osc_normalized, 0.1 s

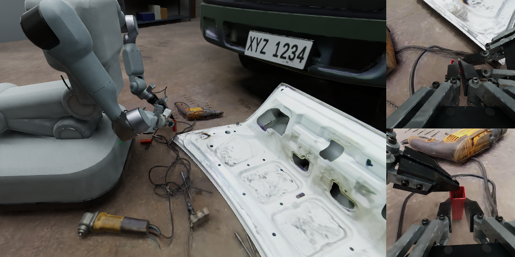R 272 296 61, 43 69 -58, 85 -53 0, 19. L 266 298 101, 71 -33 -62, -42 -91 -1, 4. Camera 338 -831 829, 4 81 -58, 100 -5 0

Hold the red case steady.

[0.000, 0.000, 0.000, 0.000, 0.000, 0.000, 1.00, 0.001, 0.002, -0.010, 0.000, 0.000, 0.000, 1.00]
